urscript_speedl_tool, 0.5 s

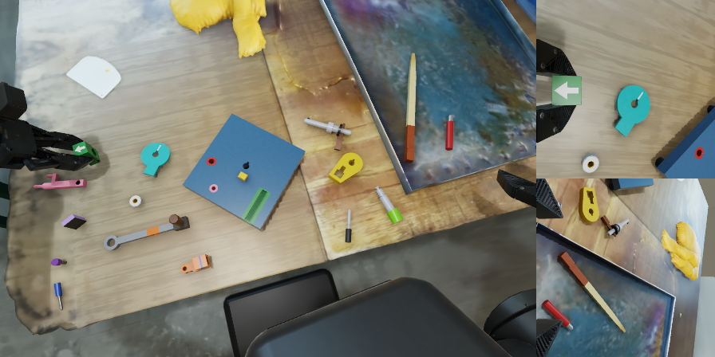R 448 504 213, -47 59 66, 81 -1 58, 103. L -421 620 265, 44 87 21, 43 0 -90, 30. Camera 709, 0 95 32, 100 0 0

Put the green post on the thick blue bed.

speedl(in_tool([0.000, 0.000, 0.000, 0.00, 0.00, 0.00]), a=5) # right
rq_move(0) # right
speedl(in_tool([0.010, 0.004, 0.004, -0.01, 0.00, 0.02]), a=5) # left
rq_move(255) # left
